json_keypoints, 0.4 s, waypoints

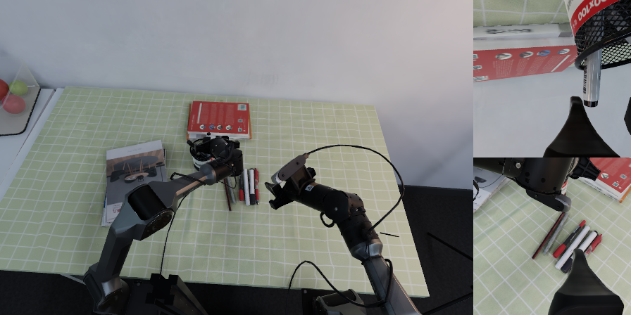R 270 -126 254, 56 53 -64, 71 -70 4, 40. L 472 77 141, 73 40 -55, -34 92 22, 35. Camera -98 -43 910, 55 3 -83, 8 -100 2
{"right": {"points": [203.6, -188.9, 331.3, 249.3, -104.6, 253.2, 291.7, -146.6, 255.5]}, "left": {"points": [384.1, 28.4, 207.3, 462.9, 101.9, 147.5, 481.4, 51.2, 135.3]}}

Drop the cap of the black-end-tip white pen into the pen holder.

{"right": {"points": [203.6, -188.9, 331.2, 249.3, -104.6, 253.2, 291.6, -146.6, 255.5]}, "left": {"points": [416.4, 45.4, 186.9, 495.3, 118.5, 126.6, 515.0, 67.1, 116.2]}}
